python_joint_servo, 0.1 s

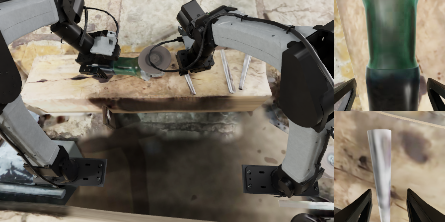R joints 35 123 90 -49 -9 17, 338 -38 166, 1 20 -98, 33 -93 -19, 50. L joints -2 115 79 -56 23 97, 351 231 183, -6 -40 -92, -99 15 0, 98. Camera 14 9 787, 28 3 -96, 4 -100 -2
right.servo_j([0.618, 2.151, 1.567, -0.856, -0.159, 0.291])
right.gripper.move(0.050)
left.servo_j([-0.032, 2.013, 1.373, -0.980, 0.408, 1.693])
left.gripper.move(0.098)

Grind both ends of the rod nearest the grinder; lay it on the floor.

right.servo_j([0.619, 2.155, 1.569, -0.866, -0.160, 0.290])
left.servo_j([-0.032, 2.013, 1.374, -0.991, 0.414, 1.694])
